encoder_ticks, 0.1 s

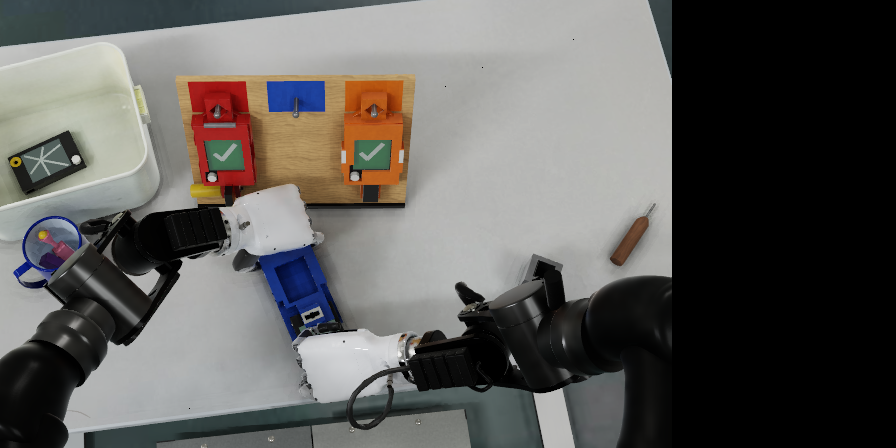R joints 88 -12 -47 86 -131 -30 -9, 311 -18 15, 1 0 -100, -33 94 0, 57, tips -67 111 178, -73 185 191, -67 123 143, -86 121 132, -107 126 124. L joints -67 2 -3 -34 126 7 -35, 466 39 13, -16 -6 -99, 33 -95 0, 69, tips 29 97 190, 30 197 197, 40 128 150, 61 130 141, 81 136 135. Camera 92 -1 1117, 35 -3 -94, -8 -100 0
3045,1914,1514,3025,557,1711,1951,57,-67,111,178,-73,185,191,-67,123,143,-86,121,132,-107,126,124,1281,2072,2009,1661,3480,2127,1650,69,29,97,190,30,197,197,40,128,150,61,130,141,81,136,135

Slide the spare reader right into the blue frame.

3044,1919,1518,3008,568,1704,1966,40,-67,110,178,-73,185,191,-67,123,143,-86,121,132,-107,126,124,1283,2072,2010,1661,3481,2126,1651,52,29,97,190,30,197,197,40,128,150,61,130,141,81,136,135
